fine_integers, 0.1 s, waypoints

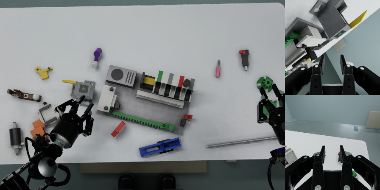R 409 -353 231, 93 25 -26, 25 -97 0, 36. L 396 209 133, 79 -37 -48, 60 63 49, 36. Camera 186 27 1243, 21 0 -98, -1 -100 0
40918,-35338,23082,-23570,-3004,-18038,3613,39596,20880,13268,10303,18040,937,3637

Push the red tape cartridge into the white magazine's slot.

40870,-36448,23142,-23556,-3068,-18047,3638,32558,17969,9268,9267,20552,-1611,3663
